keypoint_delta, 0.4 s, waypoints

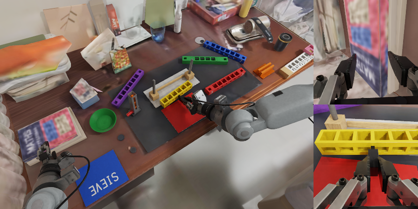R 110 771 495, -54 52 66, 77 0 64, 14. L -412 736 256, -46 54 71, 28 84 -46, 46. Camera 814, -1 86 52, 100 1 0

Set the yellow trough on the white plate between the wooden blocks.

R501506508518497519498497499 L500500500499496503501503498
